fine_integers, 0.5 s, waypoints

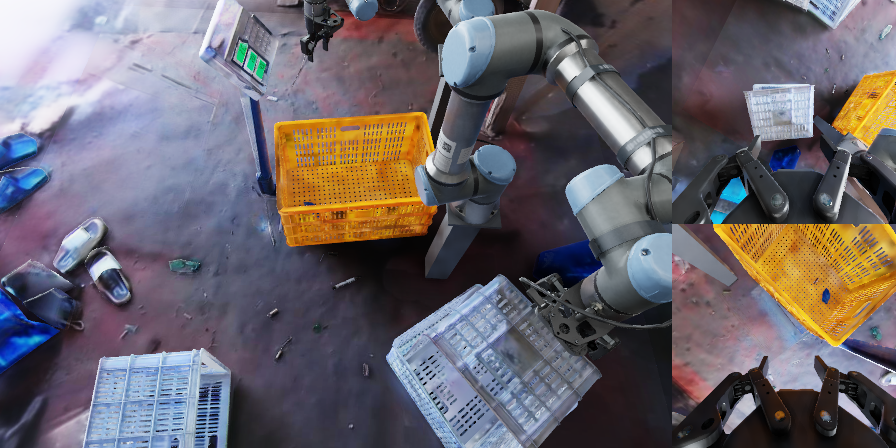R 529 -218 652, -1 5 -100, 60 80 3, 72. L -6 786 956, 0 0 -100, 60 -80 0, 88. Camera 381 1008 1749, 3 -45 -89, -100 -7 0
52908,-21815,65200,-9905,-29499,-701,7196,-640,78642,95565,-29774,-9965,-17,8758

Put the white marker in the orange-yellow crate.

52970,-28417,69105,-9934,-29505,-746,7138,-616,78632,95560,-29773,-9993,-14,8760
